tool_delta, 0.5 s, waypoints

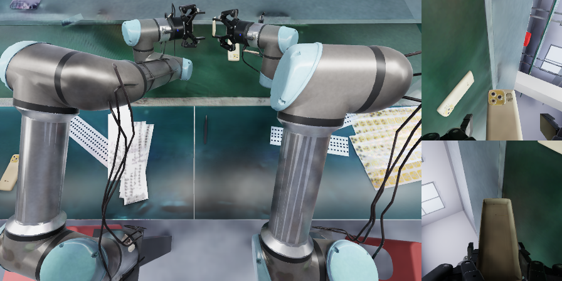R 16 592 731, -74 32 59, -2 87 -50, 54. L -30 612 769, 79 32 52, 2 -87 50, 87. Camera 769, 0 92 39, 100 1 0

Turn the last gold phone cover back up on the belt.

R500499500500500500459 L498500514500501501494
